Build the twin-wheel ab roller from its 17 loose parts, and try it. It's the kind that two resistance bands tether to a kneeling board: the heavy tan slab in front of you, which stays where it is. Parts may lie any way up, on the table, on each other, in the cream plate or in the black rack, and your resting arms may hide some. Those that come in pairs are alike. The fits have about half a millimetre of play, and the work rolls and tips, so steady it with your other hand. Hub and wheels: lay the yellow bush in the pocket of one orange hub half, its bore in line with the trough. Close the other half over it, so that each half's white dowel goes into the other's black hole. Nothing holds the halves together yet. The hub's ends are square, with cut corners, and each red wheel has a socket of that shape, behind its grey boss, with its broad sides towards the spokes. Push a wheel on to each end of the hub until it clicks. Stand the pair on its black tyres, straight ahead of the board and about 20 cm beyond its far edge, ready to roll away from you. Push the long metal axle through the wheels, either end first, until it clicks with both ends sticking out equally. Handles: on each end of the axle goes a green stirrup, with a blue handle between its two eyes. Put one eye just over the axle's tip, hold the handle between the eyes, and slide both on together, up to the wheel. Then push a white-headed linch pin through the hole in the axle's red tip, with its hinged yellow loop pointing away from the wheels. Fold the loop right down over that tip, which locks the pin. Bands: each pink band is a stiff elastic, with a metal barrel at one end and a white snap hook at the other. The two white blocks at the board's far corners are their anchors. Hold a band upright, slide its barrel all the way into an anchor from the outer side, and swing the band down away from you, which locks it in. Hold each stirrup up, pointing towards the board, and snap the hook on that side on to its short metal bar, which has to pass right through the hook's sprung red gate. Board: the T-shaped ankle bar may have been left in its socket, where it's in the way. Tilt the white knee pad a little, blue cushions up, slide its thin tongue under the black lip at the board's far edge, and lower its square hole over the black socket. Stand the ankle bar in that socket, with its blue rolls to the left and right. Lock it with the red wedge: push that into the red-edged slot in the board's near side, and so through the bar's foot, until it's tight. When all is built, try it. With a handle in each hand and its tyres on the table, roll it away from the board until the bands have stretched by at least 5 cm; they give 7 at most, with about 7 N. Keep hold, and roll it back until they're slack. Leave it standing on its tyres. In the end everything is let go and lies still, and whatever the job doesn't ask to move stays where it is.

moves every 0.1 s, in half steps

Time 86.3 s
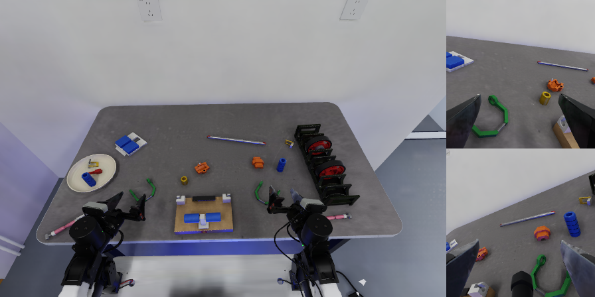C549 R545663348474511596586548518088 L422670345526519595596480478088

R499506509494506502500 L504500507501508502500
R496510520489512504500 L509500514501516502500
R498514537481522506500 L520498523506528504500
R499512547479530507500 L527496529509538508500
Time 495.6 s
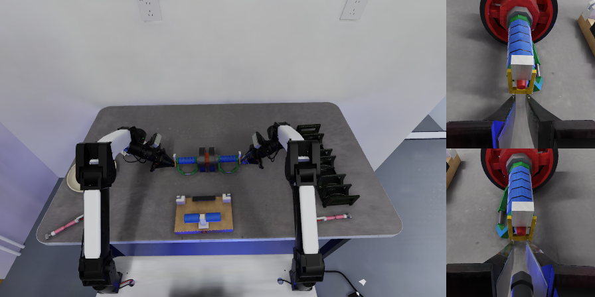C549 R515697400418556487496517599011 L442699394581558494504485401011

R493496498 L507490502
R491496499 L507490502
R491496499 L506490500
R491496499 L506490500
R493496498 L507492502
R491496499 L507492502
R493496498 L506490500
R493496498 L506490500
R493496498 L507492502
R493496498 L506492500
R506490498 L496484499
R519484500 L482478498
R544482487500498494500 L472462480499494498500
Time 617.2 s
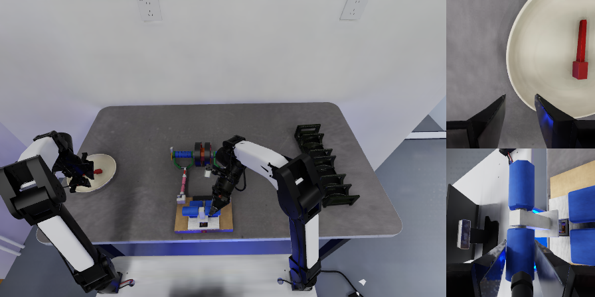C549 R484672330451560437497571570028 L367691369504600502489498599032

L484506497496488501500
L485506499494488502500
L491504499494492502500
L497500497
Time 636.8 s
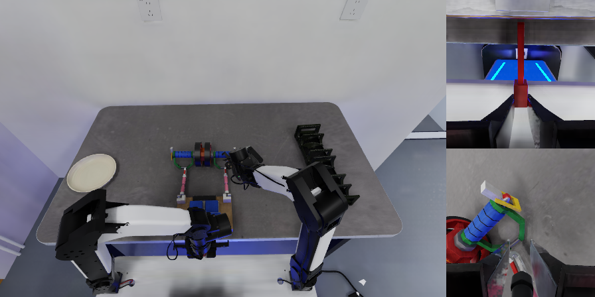C549 R507691390481570569566561456020 L480701302499600494600501503014

L499504511508500499490
L500506513512500498490
L503506514515500499490
L503506514515500499490
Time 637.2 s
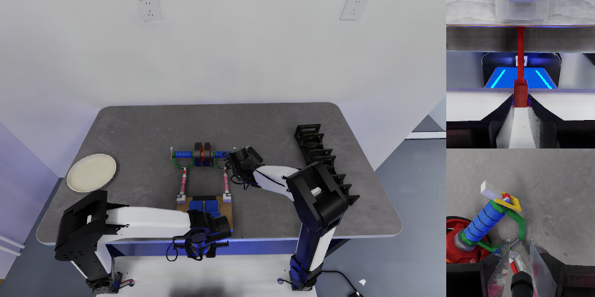C549 R507691390481570569566561456020 L480703304499600501600501503014

L501506516515500499490
L501506521515498499490
L499504522513498500490
L500504523513500500490
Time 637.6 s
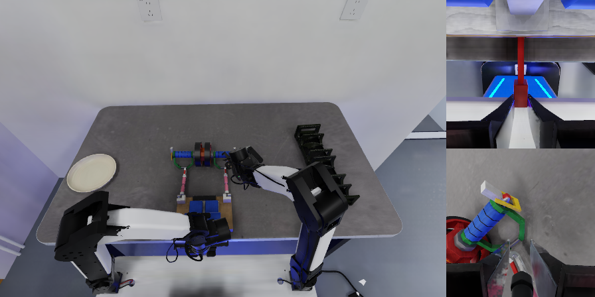C549 R507691390481570569566561456020 L480704306500600507600500503014

L500502525508500499490
L500498525
L500498523
L500498517
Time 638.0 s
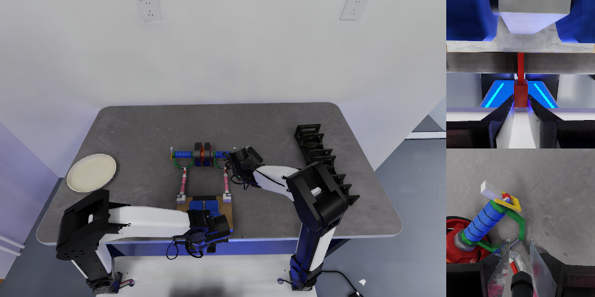C549 R507691390481570569566561456020 L480705310500600510600499503014

L500498517
L500498517
L498498513
L499498509
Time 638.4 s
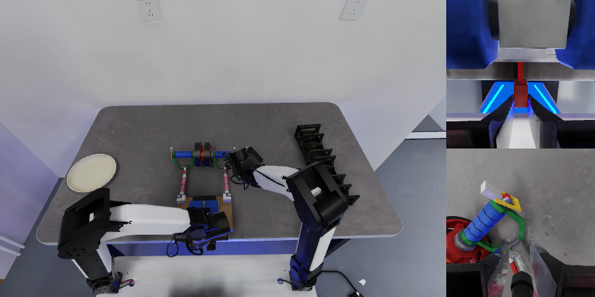C549 R507691390481570569566561456020 L480705311500600510600499503014

L500498506
L500498506
L499498504
L499496504
L499498504
L499498504
L501498504
L499498504
L499496504
L499498504
L499498504
L501496508
L500496513
L500496519503500501490
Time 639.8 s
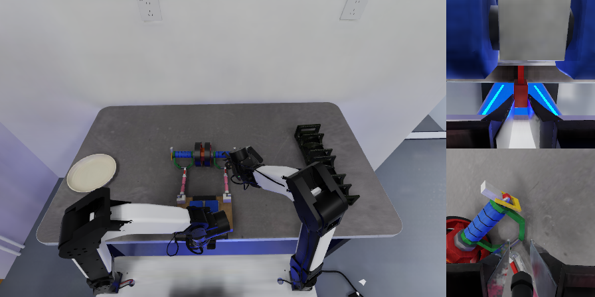C549 R507691390481570569566561456020 L480705312500600510600499503014

L500496523
L500496523
L500496523
L499496522
